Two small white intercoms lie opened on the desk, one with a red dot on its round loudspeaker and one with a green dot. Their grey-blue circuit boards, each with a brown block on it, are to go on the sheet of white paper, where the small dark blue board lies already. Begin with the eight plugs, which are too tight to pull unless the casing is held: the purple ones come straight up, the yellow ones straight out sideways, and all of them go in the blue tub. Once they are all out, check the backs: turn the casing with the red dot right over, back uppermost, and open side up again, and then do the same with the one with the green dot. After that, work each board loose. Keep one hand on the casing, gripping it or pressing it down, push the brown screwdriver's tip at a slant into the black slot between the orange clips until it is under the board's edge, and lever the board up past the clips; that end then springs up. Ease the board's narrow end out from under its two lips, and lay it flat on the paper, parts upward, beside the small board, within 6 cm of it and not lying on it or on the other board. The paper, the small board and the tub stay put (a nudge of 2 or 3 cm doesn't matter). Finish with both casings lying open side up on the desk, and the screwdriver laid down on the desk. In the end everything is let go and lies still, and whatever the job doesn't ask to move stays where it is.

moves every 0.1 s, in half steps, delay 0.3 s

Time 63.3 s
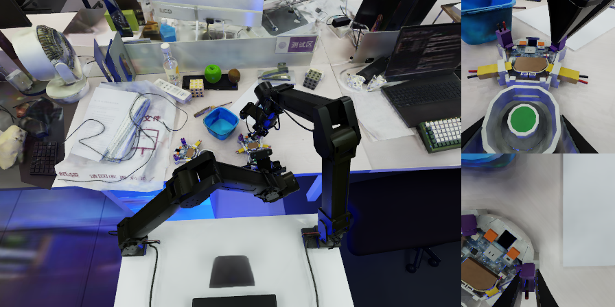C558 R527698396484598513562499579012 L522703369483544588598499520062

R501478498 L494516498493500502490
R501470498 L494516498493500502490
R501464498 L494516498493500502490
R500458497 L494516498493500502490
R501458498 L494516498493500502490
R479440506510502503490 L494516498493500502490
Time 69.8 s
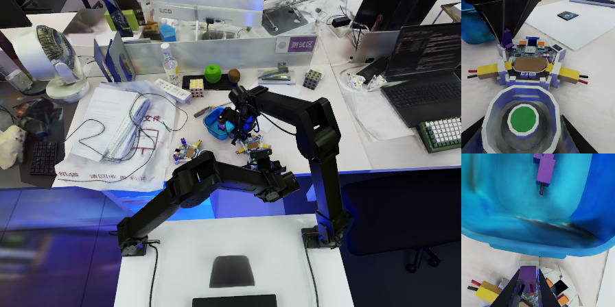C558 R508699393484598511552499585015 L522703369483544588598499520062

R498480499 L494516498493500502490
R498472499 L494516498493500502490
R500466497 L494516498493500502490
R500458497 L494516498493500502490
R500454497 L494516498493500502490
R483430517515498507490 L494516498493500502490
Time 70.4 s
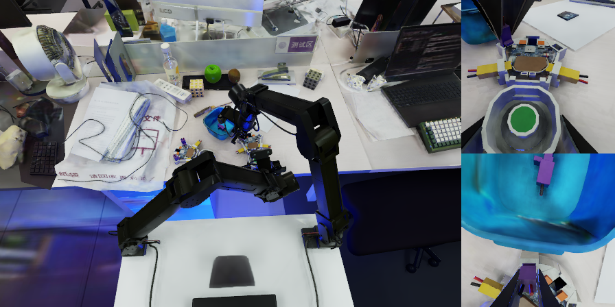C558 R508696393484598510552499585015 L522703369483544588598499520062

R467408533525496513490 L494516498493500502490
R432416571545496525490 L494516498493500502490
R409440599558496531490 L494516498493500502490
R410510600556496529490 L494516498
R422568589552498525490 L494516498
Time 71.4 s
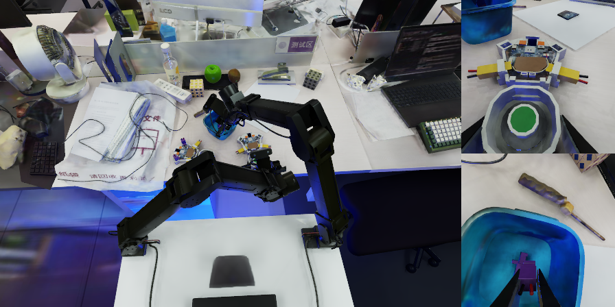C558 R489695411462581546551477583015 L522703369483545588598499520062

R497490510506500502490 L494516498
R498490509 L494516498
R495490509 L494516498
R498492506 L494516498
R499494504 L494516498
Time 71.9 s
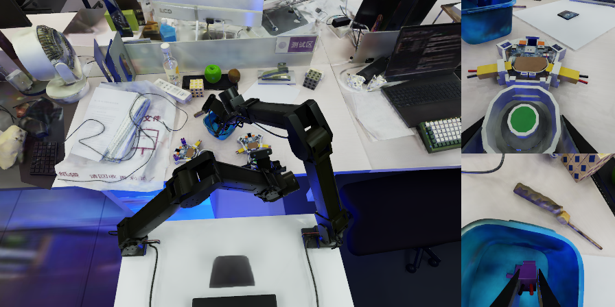C558 R487695414460577550552474581015 L522703369483545588598499520062

R500496503 L494516498
R500496503 L494516498
L494516498
L494516498
L493516496
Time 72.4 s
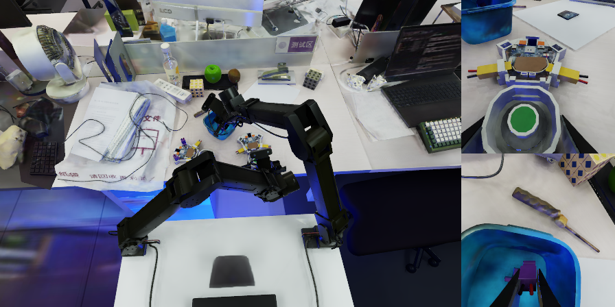C558 R486695414459576551552473581015 L522703369483545588598499520062

R500498500500502500519 L494516498
R500498500500502500519 L494516498
R500498500500500500515 L494516498
L494516498
L494516498
L494516498
L494516498
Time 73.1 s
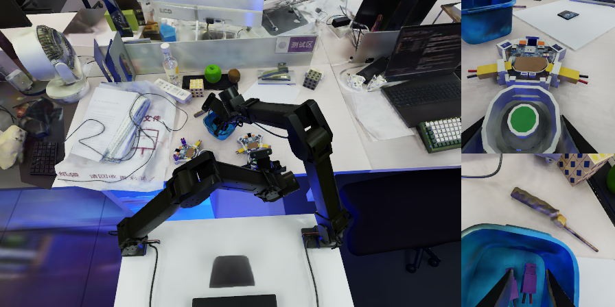C558 R487694414460576551552473581032 L522703369483545588598499520062

R512480492497496495500 L494516498
R524460487493492489500 L494516498
R558434468487484481500 L494516498
R588422451481478476500 L493516496
R618438432474474475500 L494516498
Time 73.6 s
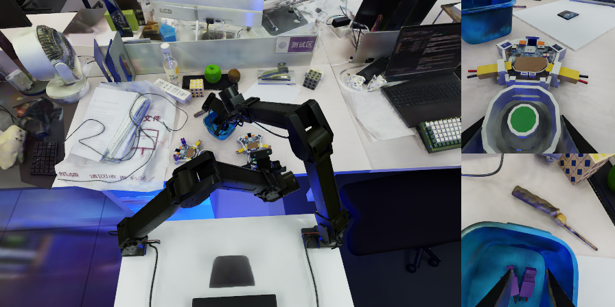C558 R488693414461577550551473582032 L522703369483545588598499520062

R627460421471472475500 L494516498
R632504412467472480500 L494516498
R630536408466470484500 L494516498
R615570414467470490500 L494516498
R596586421470472495500 L494516498
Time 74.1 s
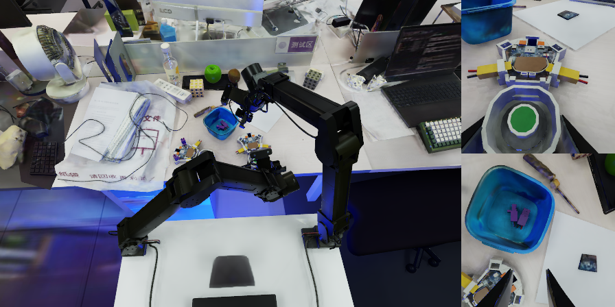C558 R511676403467588533533479592032 L522703369483545588598499520062

R556588440479478500500 L493516496
R525578455485484503500 L494516498
R498558477495490503500 L494516498
R487550484497494503500 L494516498
R488540487 L494516498
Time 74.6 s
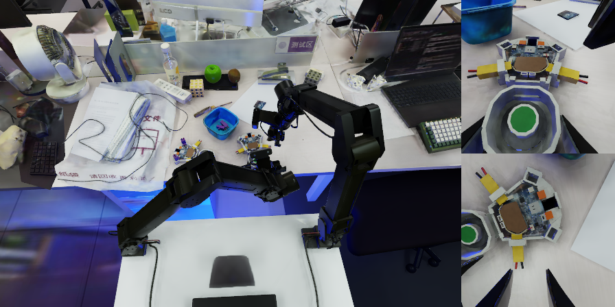C558 R534692386469595507516498599032 L522703369483545588598499520062

R488536487 L494516498
R492528488 L494516498
R495524488494500500500 L494516498
R496516489494500500500 L494516498
R498514487494500500500 L494516498
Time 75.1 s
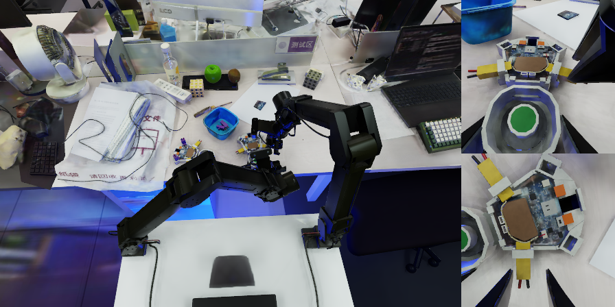C558 R533700384468595507513497599032 L522703369483545588598499520062

R499510489494500500500 L494516498
R499510489494500500500 L494516498
R499510489494500500500 L493516496
R499510489494500500500 L494516498
R498508490 L494516498
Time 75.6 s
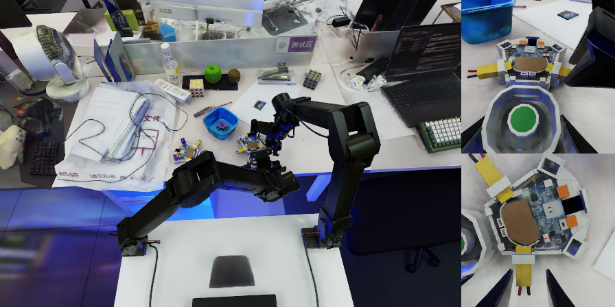C558 R532701384468594507512497599032 L522703369483545588598499520062

R498504493 L494516498
R500502494 L494516498
R501502496 L494516498
L494516498
L494516498
L494516498
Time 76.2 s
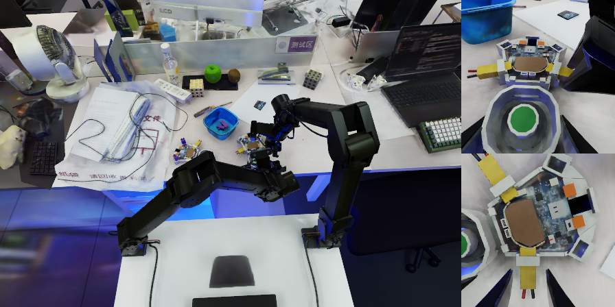C558 R532702383468595505512499599032 L522703369483545588598499520062

L494516498
R500500500497502500467 L494516498
R499500502497502500467 L494516498
R500498503497502500481 L494516498
R499498502499500502487 L494516498
R503498500500500500487 L494516498
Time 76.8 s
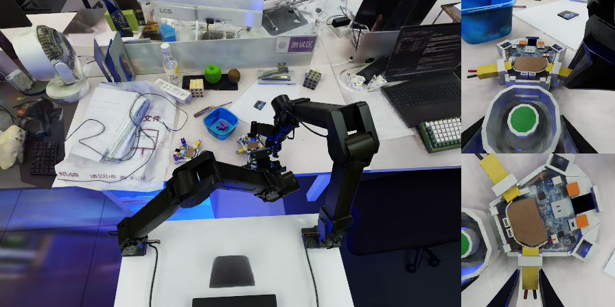C558 R532703383468595504513500599016 L522703369483545588598499520062

R507498498500500500487 L494516498
R514500499 L494516498
R518498497 L494516498
R527498496 L494516498
R537498497 L494516498
R542498496 L494516498
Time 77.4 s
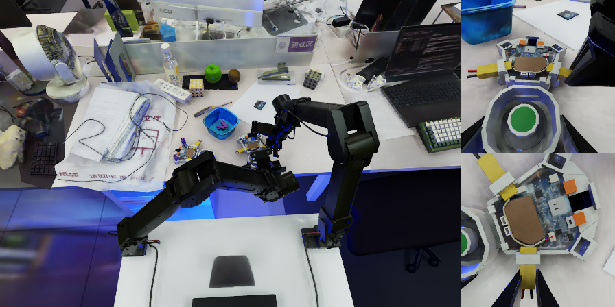C558 R533703383466594503513501599013 L522703369483545588598499520062

R542500494 L494516498
R527468505502500494490 L494516498
R514436514505500491490 L494516498
R472410534509502489490 L494516498
R438406542509504486490 L494516498
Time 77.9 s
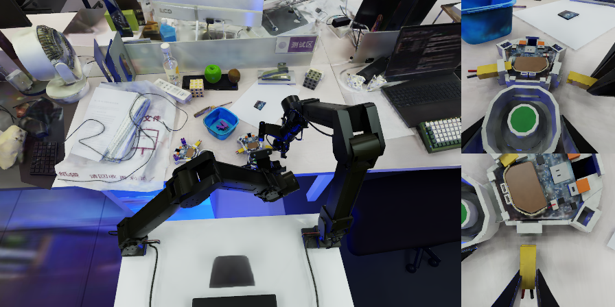C558 R540702382467594502514503599013 L522703369483545588598499520062

R406422549509506486490 L494516498
R402444551506510487490 L494516498
R394472554506512487490 L494516498
R390490559509512486490 L494516498
R388520558512512489490 L494516498
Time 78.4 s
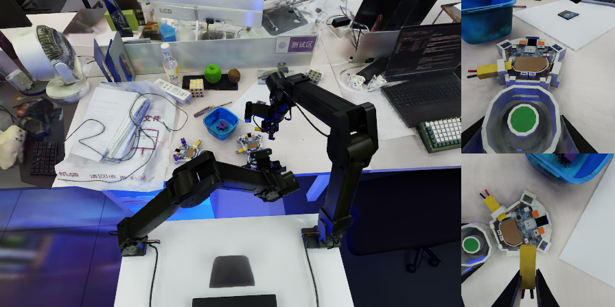C558 R526683391473596510514494599013 L522703369483545588598499520062

R393538556512512492490 L494516498
R411554553514512493490 L494516498
R427562546512512495490 L494516498
R458552535511508496490 L494516498
R478540526510506498490 L494516498
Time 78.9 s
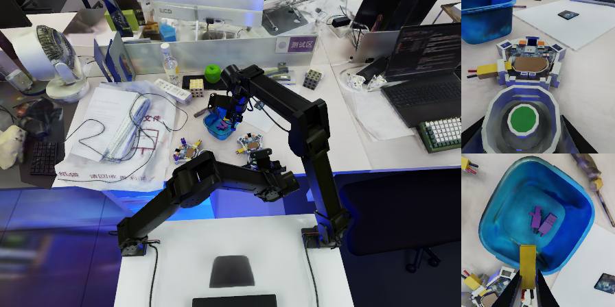C558 R497686403479596517519487597013 L522703369483545588598499520062

R493514520508504499490 L494516498
R500502516508504499490 L494516498
R504498511506504500490 L494516498
R504494511506502500490 L494516498
R501490514506502500490 L494516498
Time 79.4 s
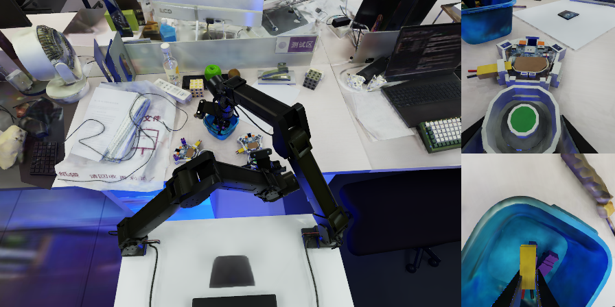C558 R489697407482596521522484596013 L522703369483545588598499520062

R502490513506502500490 L494516498
R502492510 L494516498
R502498504 L494516498
L494516498
L494516498
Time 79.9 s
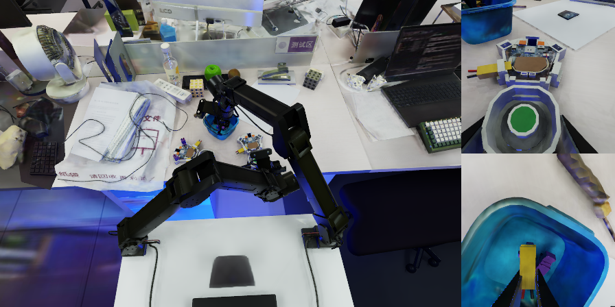C558 R489697408482596522522482596013 L522703369483545588598499520062

L494516498
R500498500500500500521 L494516498
R500498500500500500521 L494516498
R500498500500500500517 L494516498
L494516498
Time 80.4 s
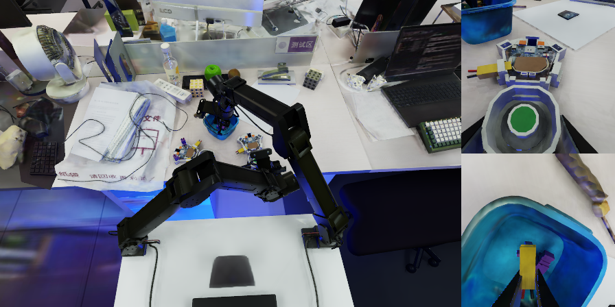C558 R489697409483596523523482596015 L522703369483545588598499520062

L494516498
L494516498
L494516498
R504482493499494492500 L494516498
R507464485499488486500 L494516498
R521442457497472469500 L494516498
R532434428493458455500 L494516498
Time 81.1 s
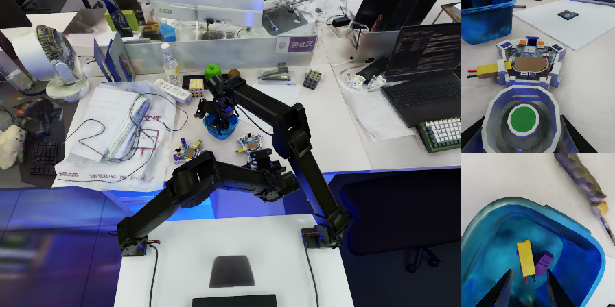C558 R489695409483596523522481596033 L522703369483545588598499520062

R550462398489444438500 L494516498
R560494383486436430500 L494516498
R561542394483438433500 L494516498
R552566413487444444500 L494516498
R540572447492458459500 L494516498
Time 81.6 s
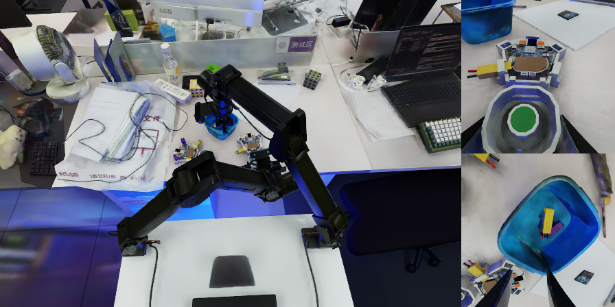C558 R495683396506598519490481598033 L522703369483545588598499520062

R529562472496470473500 L494516498
R518544491499484489500 L494516498
R517536499500492494500 L494516498
R514528499 L494516498
R514526499 L494516498
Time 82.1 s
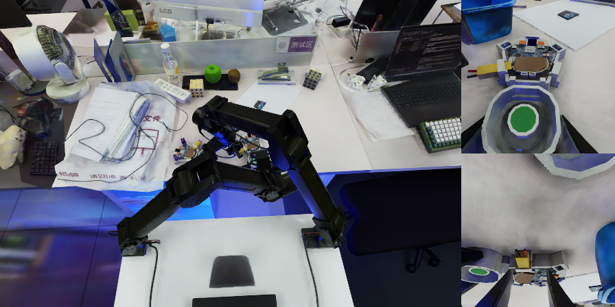C558 R505697379534593517454500589033 L522703369483545588598499520062

R511518499 L494516498
R508512499 L494516498
R506504500 L494516498
R504502498 L494516498
R505500497 L494516498
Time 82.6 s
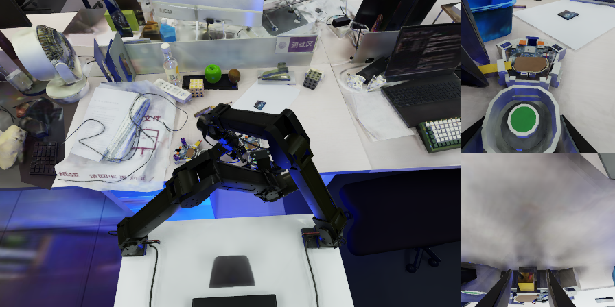C558 R508703379534592518453501588033 L522703369483545588598499520062

R505500497 L494516498
R504500498 L494516498
R504500498 L494516498
R504500498 L494516498
R504500498 L494516498
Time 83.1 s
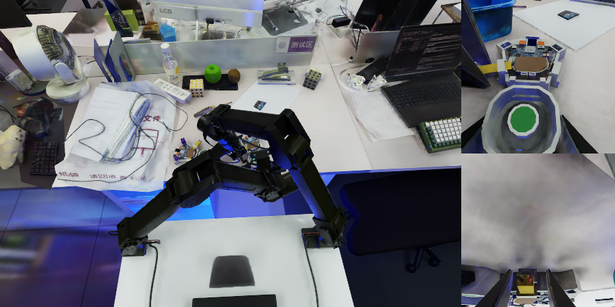C558 R508703379534592518453500588033 L522703369483545588598499520062

L494516498
L494516498
L494516498
L494516498
R501500498500500500466 L494516498
R501500498500500500466 L494516498
R500500500502500501480 L494516498
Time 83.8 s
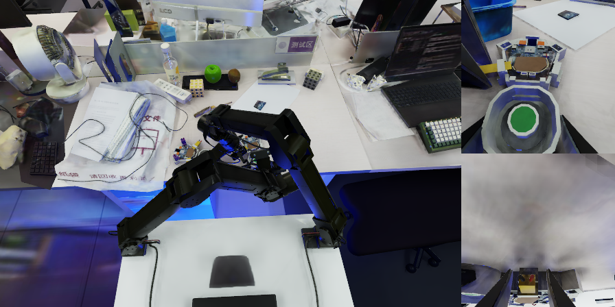C558 R508703379535592518452501588033 L522703369483545588598499520062

R499500502502500501487 L494516498
R494500498500500500487 L494516498
R490500497500500500487 L494516498
R485500493 L494516498
R483502489 L495516496
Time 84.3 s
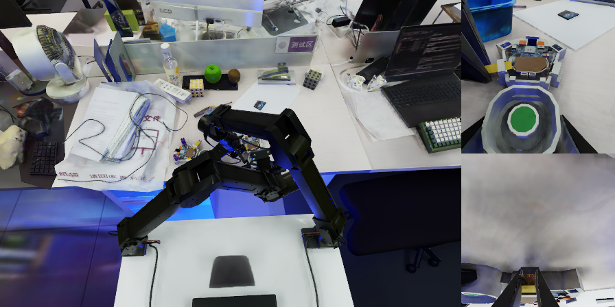C558 R508703379534592518452501588013 L521703369482545588598499520062

R478502486 L497516495494502500490
R471502481 L500516494494502500490
R464502475 L502516494492502501490
R462502473 L502516494492502501490
R460468492498504514490 L504516495490502499490
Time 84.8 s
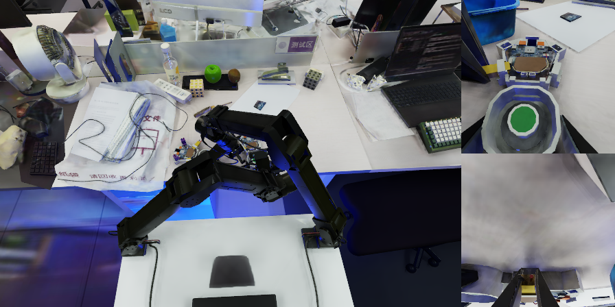C558 R506703379535592519452500588013 L520703370481543588598500521062

R461440515499510526490 L505516494493502499490
R464410556503514539490 L504516493493504499490
R462390583507514548490 L502514494493504499490
R460416613510512556490 L504516493491502498490
R458452627513508558490 L502516494491502498490
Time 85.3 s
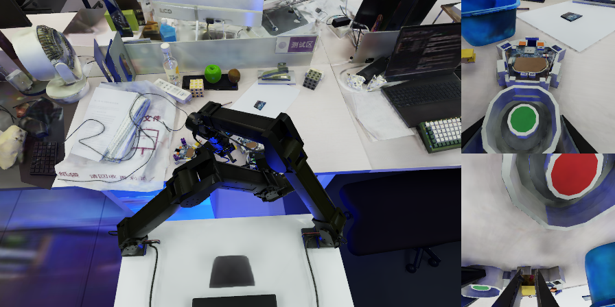C558 R496696379525595519454495589013 L520703370481543588598500521062

R459524617513504556490 L504516493491502498490
R459568604517502551490 L504516493491502498490
R463570566513498537490 L504516493491502498490
R467544543514498527490 L504516493491502498490
R475520518508496515490 L504516493491502498490
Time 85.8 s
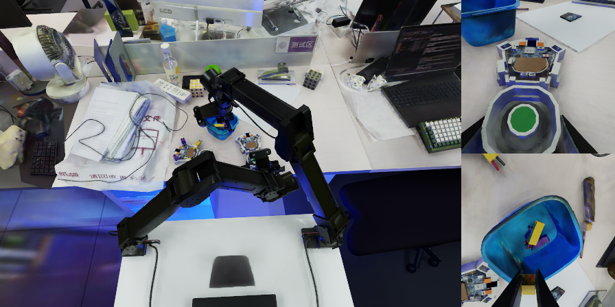C558 R490689407486595528472469591013 L520703370481543588598500521062

R482502509505498510490 L504516493491502498490
R486494507502498507490 L504516493491502498490
R489496504500498506490 L504516493491502498490
R490496502 L504516493491502498490
R490498502 L504516493491502498490
